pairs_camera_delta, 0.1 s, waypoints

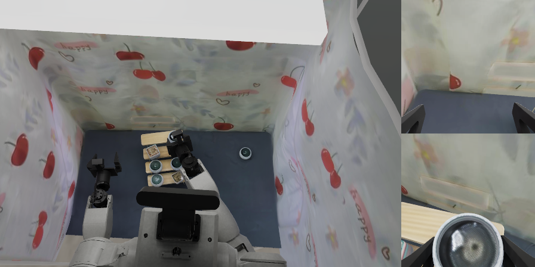R -118 20 1349, -37 -56 74, 92 -34 21, 63. L -423 98 1311, -7 -80 59, 100 -7 3, 89. Camera 1486, 1 -41 -91

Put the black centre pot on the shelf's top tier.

R: position x=-81 y=-5 z=-3 rotation rx=-0.2 ry=+2.7 rz=+0.4 grip=-41 | L: position x=+0 y=+0 z=+0 rotation rx=+0.2 ry=+0.1 rz=+0.2 grip=+1
